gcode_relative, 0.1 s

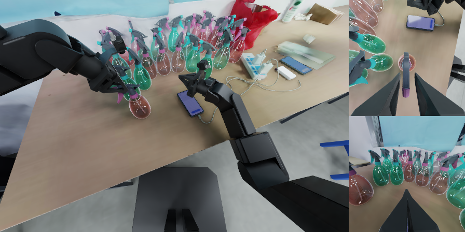R 604 -5 126, 59 81 -4, 81 -59 0, 0. L 487 197 188, 25 -37 -90, -84 -54 -1, 31. Base. Camera 219 26 450, 50 0 -86, -1 -100 0

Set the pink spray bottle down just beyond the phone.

T2 G91 G1 X0.9 Y0.7 Z0.1 A0.0 B-0.3 C0.1 S31.3
